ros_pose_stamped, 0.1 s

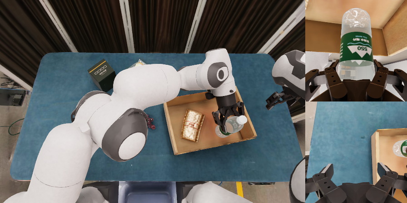R 371 -552 211, -21 -4 -98, -17 99 0, 85. L 303 -374 146, -77 -29 -57, 36 -93 -1, 61. Camera 141 -27 885, 36 -1 -93, -2 -100 1
right_pose: {position: {x: 0.3715, y: -0.5524, z: 0.2111}, orientation: {x: 0.086, y: -0.990, z: 0.010, w: 0.107}}
right_gripper: {position: 0.0848}
left_pose: {position: {x: 0.3031, y: -0.3735, z: 0.1459}, orientation: {x: 0.870, y: 0.163, z: -0.458, w: 0.081}}
left_gripper: {position: 0.0606}

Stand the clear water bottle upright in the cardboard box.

right_gripper: {position: 0.0846}
left_pose: {position: {x: 0.3042, y: -0.3745, z: 0.1398}, orientation: {x: 0.872, y: 0.162, z: -0.455, w: 0.080}}
left_gripper: {position: 0.0210}
